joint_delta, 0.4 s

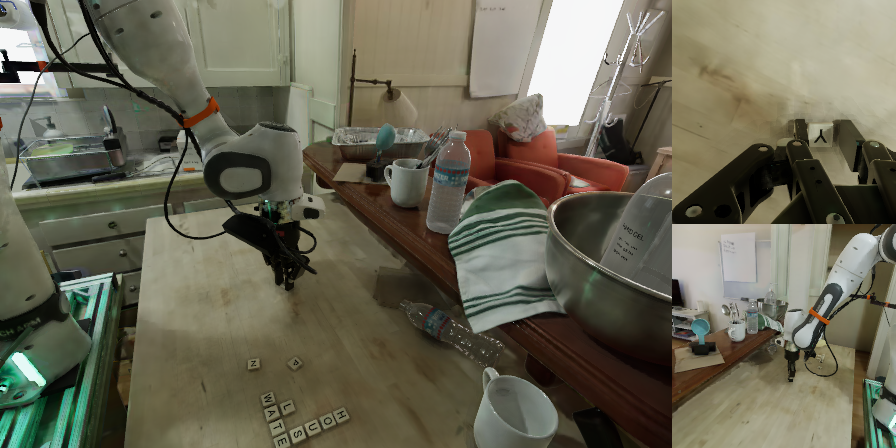R joints 17 9 -17 -147 5 156 -31, 446 -6 16, 0 0 -100, -43 90 0, 30. Camera 283 -593 477, 39 80 -46, 90 -43 3

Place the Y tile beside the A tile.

R499500501495501505494501
